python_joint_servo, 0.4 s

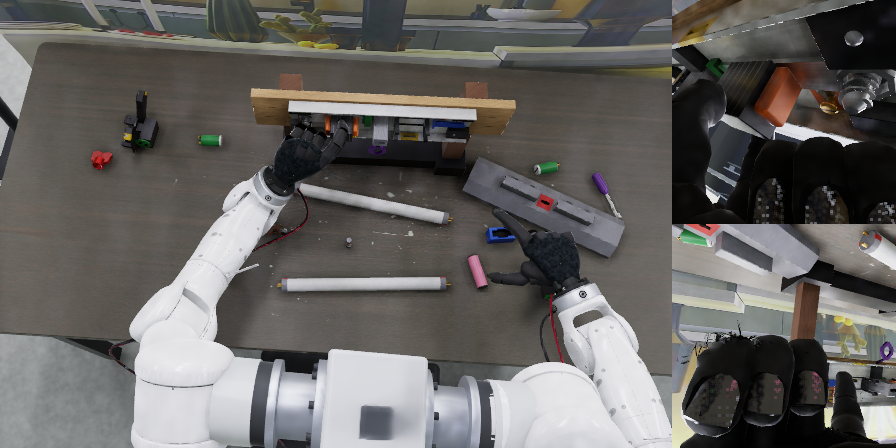R joints -137 -43 102 -113 -59 -12 -24, 343 -267 145, 25 67 -70, -93 -3 -35, 91, tips -53 -97 202, -43 -216 199, 2 -128 109, 15 -127 98, 24 -125 89. L joints 67 -70 -51 -55 85 3 82, 510 68 235, 55 -82 -17, 22 -5 97, 28, tips -14 140 192, -8 173 187, -18 123 105, -6 123 93, 0 126 80. Camera -41 48 1253, 34 1 -94, 7 -100 1
right.servo_j([-2.393, -0.754, 1.781, -1.967, -1.030, -0.217, -0.425])
right.gripper.move(0.091)
right.move_thumb(-0.053, -0.097, 0.202)
right.move_index(-0.043, -0.216, 0.199)
right.move_middle(0.002, -0.128, 0.109)
right.move_ring(0.015, -0.127, 0.098)
right.move_little(0.024, -0.125, 0.089)
left.servo_j([1.170, -1.218, -0.894, -0.964, 1.477, 0.058, 1.423])
left.gripper.move(0.028)
left.move_thumb(-0.014, 0.140, 0.192)
left.move_index(-0.008, 0.173, 0.187)
left.move_middle(-0.018, 0.123, 0.105)
left.move_ring(-0.006, 0.123, 0.093)
left.move_little(0.000, 0.126, 0.080)

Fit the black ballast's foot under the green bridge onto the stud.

right.move_thumb(-0.053, -0.098, 0.202)
left.servo_j([1.168, -1.220, -0.892, -0.955, 1.477, 0.059, 1.427])
left.gripper.move(0.041)
left.move_thumb(-0.019, 0.135, 0.194)
left.move_index(-0.010, 0.177, 0.189)
